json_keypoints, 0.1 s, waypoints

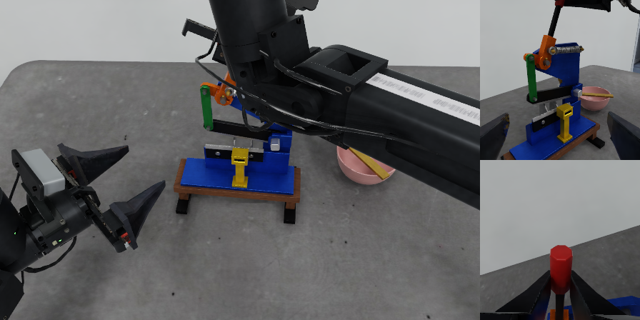R 440 -27 326, 95 4 -31, -9 -92 -37, 14. L 314 121 211, 68 -74 1, -74 -68 0, 80. Camera -39 -9 618, 67 0 -74, 0 -100 0
{"right": {"points": [326.2, -31.1, 363.4, 441.7, -10.8, 332.4, 438.7, -42.5, 319.6]}, "left": {"points": [233.2, 209.8, 210.2, 277.5, 87.6, 210.9, 351.2, 155.1, 210.7]}}

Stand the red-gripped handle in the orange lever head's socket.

{"right": {"points": [326.6, -28.5, 355.6, 441.2, -13.7, 321.8, 439.6, -32.1, 314.1]}, "left": {"points": [233.1, 210.8, 211.0, 276.1, 88.1, 212.3, 350.6, 155.1, 210.8]}}
